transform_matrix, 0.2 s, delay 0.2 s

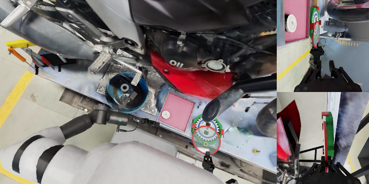R 204 -287 22, 95 32 1, 1 0 -100, 5. L 225 -3 110, 24 -95 -20, 7 -19 98, 18. Camera 106 39 904, 28 12 -95, 38 -92 0
right matrix: 0.322 0.008 0.947 0.204 -0.947 -0.002 0.322 -0.287 0.005 -1.000 0.007 0.022; gripper: 0.005
left matrix: 0.967 0.071 0.245 0.225 0.254 -0.190 -0.948 -0.003 -0.021 0.979 -0.201 0.110; gripper: 0.018

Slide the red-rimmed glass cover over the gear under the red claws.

right matrix: 0.324 0.005 0.946 0.205 -0.946 0.000 0.324 -0.287 0.002 -1.000 0.004 0.020; gripper: 0.000
left matrix: 0.967 0.070 0.245 0.225 0.254 -0.190 -0.948 -0.003 -0.020 0.979 -0.202 0.110; gripper: 0.019
